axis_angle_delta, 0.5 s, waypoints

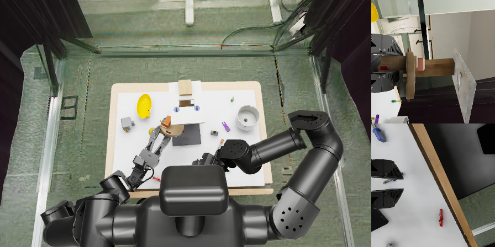R 233 -51 82, 4 31 -95, 42 86 30, 20. L 389 89 182, 89 -45 2, -45 -89 -6, 28. Camera 3 16 1334, 34 -1 -94, -2 -100 1

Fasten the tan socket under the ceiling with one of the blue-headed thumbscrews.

right position: -1.6 0.5 -1.0; rotation: 0.48 -0.07 -0.88 21.5; gripper: 2.0
left position: 1.1 -1.9 3.8; rotation: -0.06 0.11 -0.99 20.5; gripper: 1.4
